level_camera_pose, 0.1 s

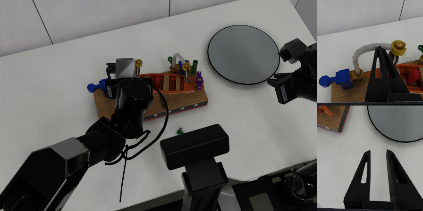R 283 715 433, -37 71 60, 85 0 52, 22. L -73 720 469, -5 25 97, 100 -1 5, 0. Camera 902, 0 89 45, 100 0 0
R571679358463571560585500552022 L482680367495525597600499505000

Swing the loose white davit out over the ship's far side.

R571679358463571560585500552021 L483681370490526596599499510000
